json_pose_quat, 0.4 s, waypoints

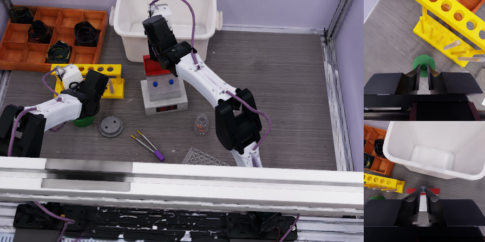R 493 16 196, 80 19 -56, 23 -97 -1, 14. L 346 264 67, 57 46 -68, 62 -79 -2, 19. Camera -391 -88 1284, 50 2 -87, 5 -100 0
{"right": {"position": [0.493, 0.016, 0.196], "rotation": [0.058, -0.878, -0.098, -0.465], "gripper": 0.014}, "left": {"position": [0.346, 0.264, 0.067], "rotation": [0.138, -0.867, -0.296, -0.377], "gripper": 0.019}}

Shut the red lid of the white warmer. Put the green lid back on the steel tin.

{"right": {"position": [0.449, 0.008, 0.200], "rotation": [0.056, -0.857, -0.097, -0.504], "gripper": 0.010}, "left": {"position": [0.322, 0.241, 0.124], "rotation": [0.113, -0.883, -0.245, -0.384], "gripper": 0.000}}
